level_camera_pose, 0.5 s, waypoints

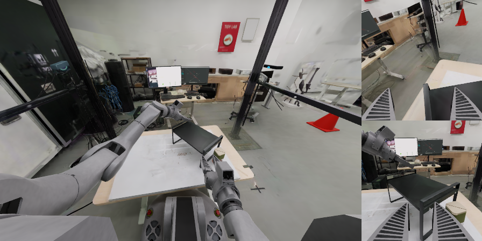R 144 455 348, -3 29 96, 100 0 3, 47. L 38 438 748, 54 51 67, 64 26 -72, 119. Base. Camera 673, 0 55 84, 100 0 0
R536614337497529596600500503047 L509610437554551567564526428119 B500500500

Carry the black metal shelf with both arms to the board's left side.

R536624337497529596600501503047 L511615438554551567565526428064
